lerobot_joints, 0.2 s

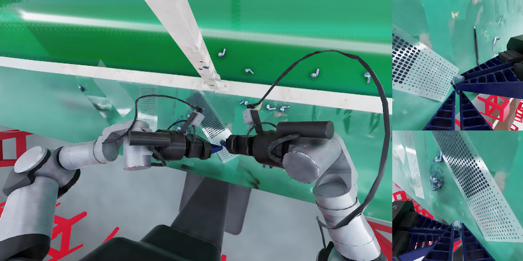R joints -31 -39 29 -97 -85 76 -66, 298 -39 91, -8 71 -70, 10 -70 -71, 13. L joints -37 49 -55 -115 66 46 35, 278 -29 88, 10 -69 -71, -10 -72 69, 8. Camera 365 -74 686, -8 23 -97, 21 -95 -24
{"right_j1.pos": -30.8, "right_j2.pos": -39.0, "right_j3.pos": 28.5, "right_j4.pos": -97.1, "right_j5.pos": -85.1, "right_j6.pos": 76.0, "right_j7.pos": -66.4, "right_grip.pos": 13, "left_j1.pos": -36.7, "left_j2.pos": 48.8, "left_j3.pos": -54.5, "left_j4.pos": -115.2, "left_j5.pos": 65.7, "left_j6.pos": 46.4, "left_j7.pos": 35.0, "left_grip.pos": 8}

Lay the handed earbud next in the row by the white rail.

{"right_j1.pos": -30.8, "right_j2.pos": -39.0, "right_j3.pos": 28.6, "right_j4.pos": -97.2, "right_j5.pos": -84.9, "right_j6.pos": 76.0, "right_j7.pos": -66.3, "right_grip.pos": 0, "left_j1.pos": -36.7, "left_j2.pos": 48.8, "left_j3.pos": -54.5, "left_j4.pos": -115.2, "left_j5.pos": 65.7, "left_j6.pos": 46.4, "left_j7.pos": 35.0, "left_grip.pos": 0}
